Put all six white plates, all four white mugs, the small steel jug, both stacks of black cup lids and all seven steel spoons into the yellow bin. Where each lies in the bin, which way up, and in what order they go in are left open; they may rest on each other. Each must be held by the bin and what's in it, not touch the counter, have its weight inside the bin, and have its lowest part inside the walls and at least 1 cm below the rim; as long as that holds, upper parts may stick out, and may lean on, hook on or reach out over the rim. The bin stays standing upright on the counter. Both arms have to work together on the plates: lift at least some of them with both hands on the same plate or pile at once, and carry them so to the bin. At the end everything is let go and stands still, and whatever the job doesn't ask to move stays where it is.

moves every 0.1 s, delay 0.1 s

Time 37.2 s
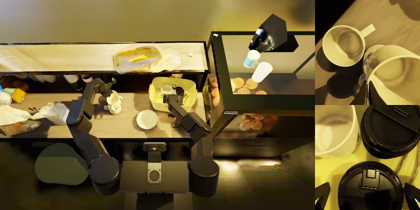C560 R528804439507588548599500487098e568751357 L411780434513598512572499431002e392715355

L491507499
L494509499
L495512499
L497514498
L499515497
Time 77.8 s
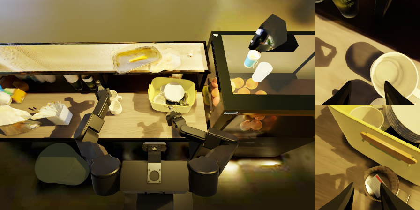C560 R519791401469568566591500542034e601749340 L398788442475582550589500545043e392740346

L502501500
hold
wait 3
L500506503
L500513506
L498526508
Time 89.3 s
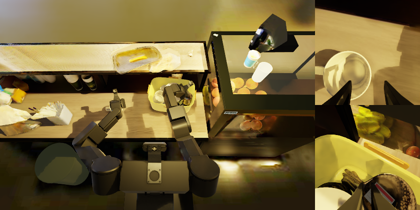C560 R556786442558575531538509408010e541750360 L428789424488582556598500521043e390747338

R496530494497502505491
R494523493497500502491
R494516493497500502491
R494510494497500501515
R494509495497500501515
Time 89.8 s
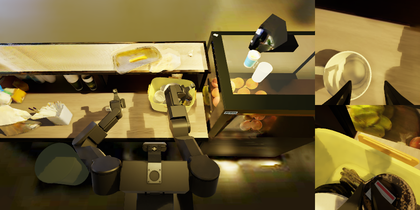C560 R556790442556577530535511407011e540750360 L428789424488582556598500521043e390747338

R494510495497499501512
R494509496
R495507496
R496506496
R496506497
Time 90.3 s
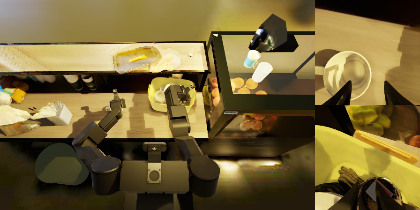C560 R556791441555578529535510407023e540750360 L428789424488582556598500521043e390747338

R497504498
R496505498
R497504498
R496504498
R497502499
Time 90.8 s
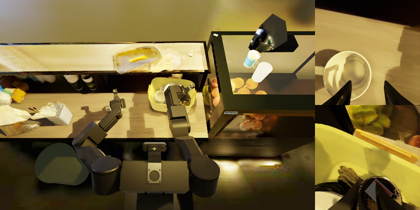C560 R555791441555578529536509407023e540750360 L428789424488582556598500521043e390747338

R498503499
R500502499
R500502498
hold
R501498501
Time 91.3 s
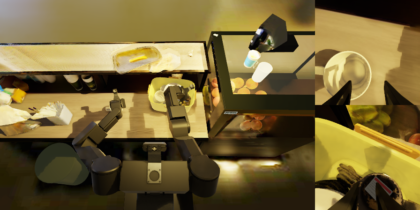C560 R555793440555579528536508407023e540751360 L428789424488582556598500521043e390747338

R501497501
R500497501
R501497502
R501498501
R501498501
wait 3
R497492498 L500507503
R494485496 L501514505
R494473495503493498500 L501527507
R494472488503486498500 L505536509
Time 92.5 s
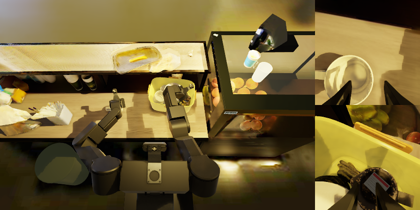C560 R551789439552581528537508408023e542752359 L426790426487581558598501520043e390747338

R507477481506476493500 L511537507497500498500
R513480477508468493500e564543460 L521533507498501497500
R509478470508465494537e559543451 L524525506499501496500
R498478462506465499537 L520526502497500496500
R500474458507464497523 L517524497496501497500
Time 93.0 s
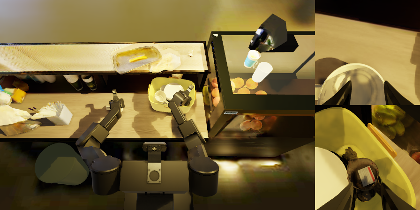C560 R549780427533576556581508441055e569766343 L424799432486578561598501521043e393751339

R508476455505465496505 L516523494494500498500
R506484452502467496500 L515521492494500498500
R503486452501468496500 L515520492495500498500
R504489457500473497500 L515519492495501498460
R507491463499478496500 L515518492495501498460
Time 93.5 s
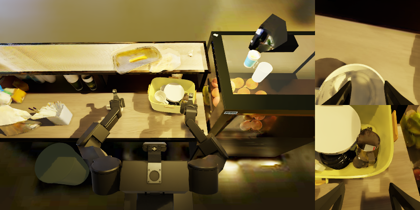C560 R550775405500576565600503498059e596767324 L424799432487579560598501521029e394751339

R506492475500485497500e535480482 L517517492495501498472e510510501
R507493482501491498500e528481489 L516516492496500498492
R504497490500495498500 L517508498
R501498496 L519501502
R499501497 L520498502500502498500
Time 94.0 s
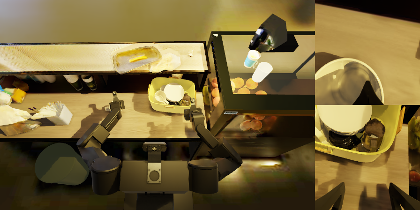C560 R552772398492576564599500513059e608761317 L423803429486581556597502522000e394752338

R499501498e507491503 L520496503500502498500
R499501498e508489504 L519491503500502498500
R503499499 L518486502
R502493503 L518479504502502498500
R501495502 L516478505503503499500
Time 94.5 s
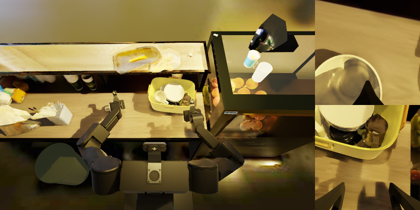C560 R552773397491577564599499514059e610759317 L425800428486583554597501523000e394751339

R501497502 L512486504502502499500
Re505492504 L507494502
Re505492503 L504497502
L505497502
R498502498 L505498502
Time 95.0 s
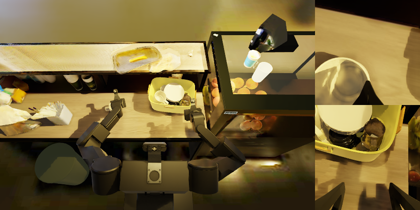C560 R553772398492576565599499513059e611757318 L427797429488582555598500522000e394750339

R498502498 L504497502
R498502499 L504498502
L504498501
L504499500
L504500500
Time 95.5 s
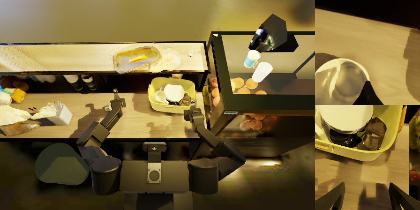C560 R552773397491576564599500514059e611757318 L427796429488582556598500522000e394750340

L504500500
L504500500
L503500500
hold
L501500500500501500540
L502500500500501500540
L501500500500500500535
L500500500500500500515
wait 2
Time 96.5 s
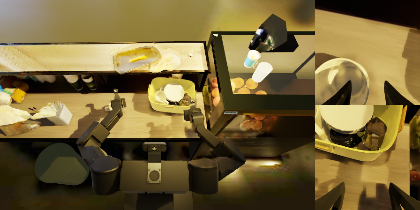C560 R552772397491576564599500514059e611757318 L427796429488582556598500521043e394750340

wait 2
L499506502
L498512504
L499519503
L500524501
L506522500
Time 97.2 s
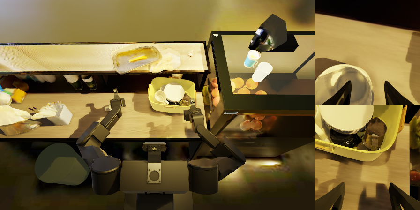C560 R552772397491576564599500514059e611757318 L425798431486580558598502520043e394750340

L509522498497500497500
L508517496498499498500
L507512496498499498500
L509507497498500498460
L508505498498500498460
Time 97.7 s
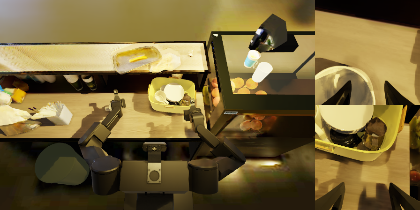C560 R552772397491576564599500514059e611757318 L425802432486581557598502521036e396752340

L508504498499500498471
L508504499499500498492
L508504499
L508503499
L508501498
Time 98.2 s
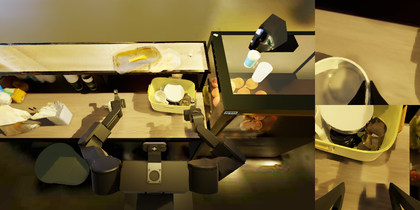C560 R552772397491576564599500514059e611757318 L425802431486581557598502521005e396752340

L507500498
L507494498
L506489498
L504483501
L500479504
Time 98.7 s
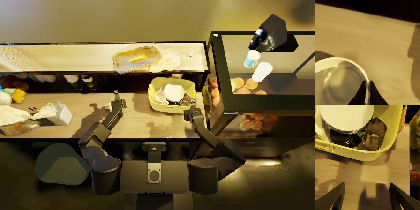C560 R552772397491576564599500514059e611757318 L427800430488583554598500521005e396751340

L498485503
L494493501
L491498500
L491499499
L491499499
L491499500
L491499500
L492499499
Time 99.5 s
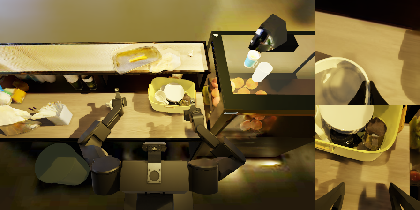C560 R552772397491576564599500514059e611757318 L428796431489582555598500521005e395750341

L494499499
L498499500
hold
hold
L505492500500501500496
L509485500500502500496
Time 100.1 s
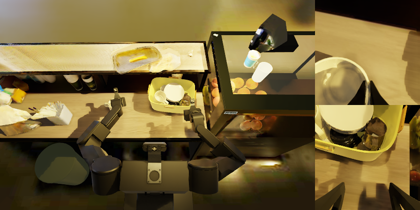C560 R552772397491576564599500514059e611757318 L427796430488583555598501521005e395748342

L527472503501507501496
L540464504502510503496
L555460505502514502496
L567462504501516501496
L576463504501517501496
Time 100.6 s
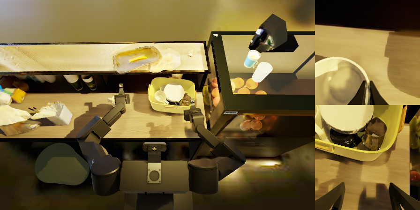C560 R552772397491576564599500514059e611757318 L438782431489583555599506510005e396743347

L587463503501519500496
L588464503501519501496
L584465502501518501496
L583468503501519501496
L583472503501519501496
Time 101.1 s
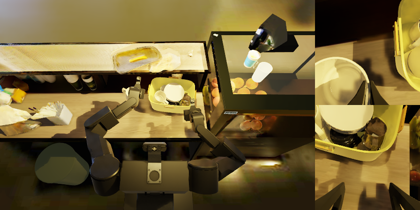C560 R552772397491576564599500514059e611757318 L472763432502582557597512479005e411733361

L584479503500519501496
L583485503499519501496
L583494503499519501496
L583500504500519501496
L581512504499519500496
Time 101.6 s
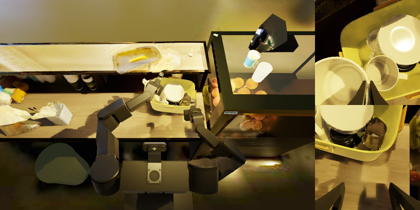C560 R552772397491576564599500514059e611757318 L505757436517581557585518450005e430726370

L579519504498519500496
L568526505498517500496
L562528506498515500496
L547533503498511500496
L537535501498507500496
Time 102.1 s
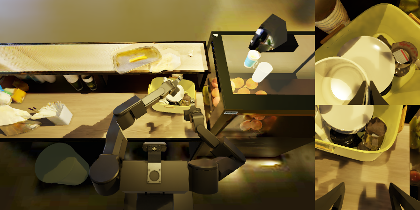C560 R552772397491576564599500514059e611757318 L530767440532580551568518429005e449725372

L525532497497504500496
L518529493497501500496
L518517490
L520511487498503500496
L519506487498503500523
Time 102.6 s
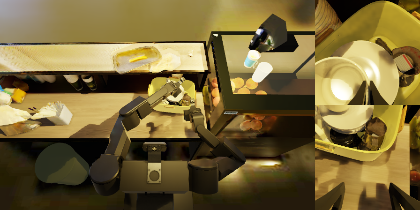C560 R552772397491576564599500514059e611757318 L534775443533580550565519427005e456725372

L518502487497502500523
L519502488498502499517
L520501488499503498500
L519501489498502499500
L518502489498502499500
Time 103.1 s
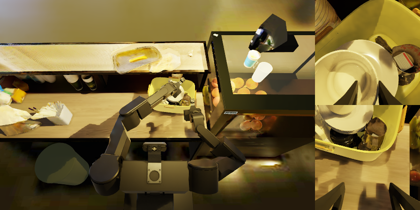C560 R552772397491576564599500514059e611757318 L533776443532581550565519427026e457725372

L519502489498502498500
L520501489498502498500
L518502490499502499500
L513502492
L503503497
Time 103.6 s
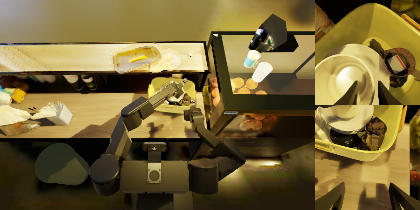C560 R552772397491576564599500514059e611757318 L538775440534581549564518425026e459725371

L499502500
hold
hold
L497494498
L495487495
L491479493
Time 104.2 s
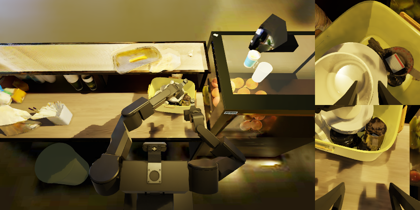C560 R552772397491576564599500514059e611757318 L539775438533582547564518425026e457726371

L482474494501499498500
L459477497501494496534
L446481494501491495534
L437487485501490493521
L435490477501490492500
